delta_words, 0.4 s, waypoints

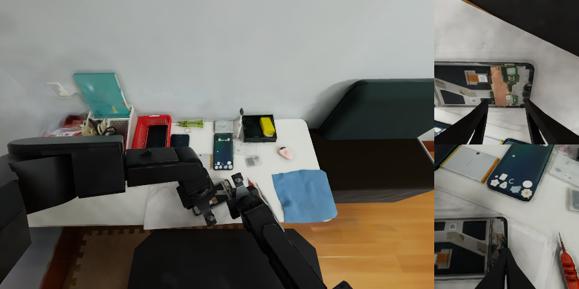R 57 653 196, -29 71 65, 91 0 41, 1. L -60 631 167, -1 100 0, -89 -1 -45, 45. Base. Camera 669, 0 86 50, 100 0 0

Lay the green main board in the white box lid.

R right 0 tipaway 0 close 1 L right 2 down 5 away 4 ccw 2 open 1
